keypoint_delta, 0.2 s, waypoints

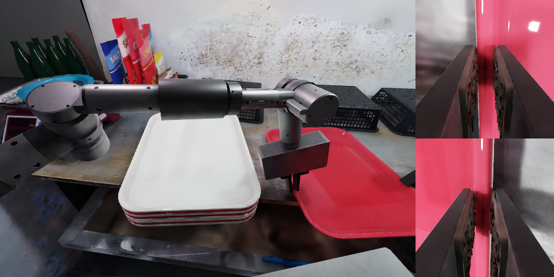R 584 417 338, -49 87 -2, 87 49 3, 8. L 241 417 324, 30 95 1, 95 -30 4, 9. Base. Head -11 37. Camera 448, 0 61 79, 100 0 0

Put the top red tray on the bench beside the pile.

R500500500507505501492497500 L500502500493502500510496500
